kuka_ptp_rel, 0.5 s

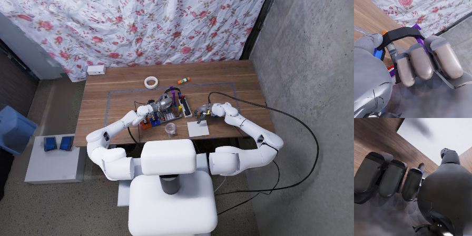R joints -36 -72 -44 -114 -10 -6 34, 449 -192 51, -30 19 -94, -95 -8 29, 42, tips -49 -129 238, -48 -181 242, -20 -140 138, -1 -142 133, 16 -149 128. L joints 13 46 75 -91 141 2 9, 650 39 112, 100 3 -4, 4 -100 8, 3, tips -77 155 208, -78 171 214, -43 152 124, -25 150 119, -8 162 112. Camera -192 -21 1305, 47 -1 -88, -6 -100 -1

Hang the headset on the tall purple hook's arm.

R: GRIP(44.9)
L: PTP_REL {A1 -0.26, A2 -0.14, A3 -0.13, A4 -0.02, A5 -0.15, A6 -0.35, A7 0.11}
L: GRIP(0.0)
